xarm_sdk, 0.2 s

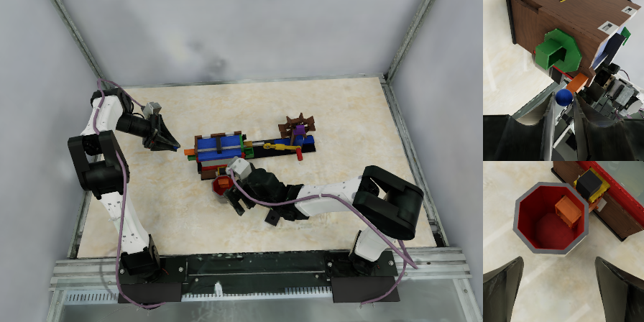R 220 49 73, 53 67 -52, 78 -62 0, 78. L 349 238 156, 4 -79 -61, 22 -59 78, 17. Camera -194 7 963, 51 2 -86, -2 -100 -4
right.set_servo_cartesian([220.0, 48.6, 72.5, -179.6, -58.8, 51.0])
right.set_gripper_position(734)
left.set_servo_cartesian([349.3, 238.0, 156.2, 128.0, 8.9, 9.5])
left.set_gripper_position(161)

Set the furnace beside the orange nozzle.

right.set_servo_cartesian([200.8, 14.8, 89.3, -187.2, -49.2, 63.9])
right.set_gripper_position(345)
left.set_servo_cartesian([349.1, 237.9, 156.4, 127.9, 8.9, 9.5])
left.set_gripper_position(0)
